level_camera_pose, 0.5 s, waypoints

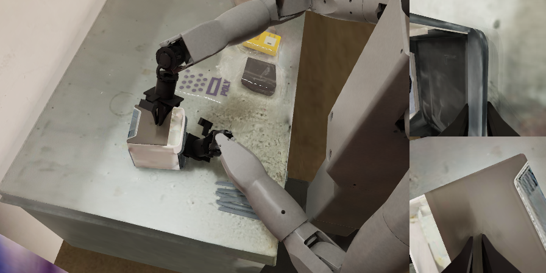R -143 877 593, -23 86 -45, -89 0 46, 9. L -71 1040 579, -56 77 30, 80 60 -7, 18. Camera 1058, 0 85 52, 100 0 0
R464719398477586455411500546009 L482760395444577530580560493018

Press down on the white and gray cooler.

R463722399476586455411500546010 L484760395445577531580560493000
